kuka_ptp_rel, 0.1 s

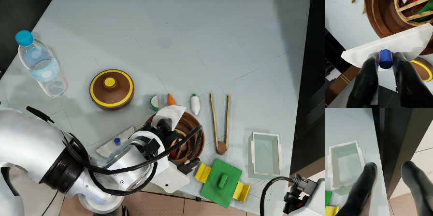R joints 38 -55 -24 -44 74 27 -39, 230 -300 109, 82 -32 -47, -36 -93 0, 26. L joints -98 35 -96 -41 2 74 -39, 298 -11 154, 68 -22 -70, -41 68 -61, 15. Camera 88 -32 681, 43 5 -90, 11 -99 0

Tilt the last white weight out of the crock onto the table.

R: GRIP(25.9)
L: PTP_REL {A1 -1.16, A2 4.26, A3 -0.45, A4 3.36, A5 -1.03, A6 -10.78, A7 -2.54}
L: GRIP(0.0)
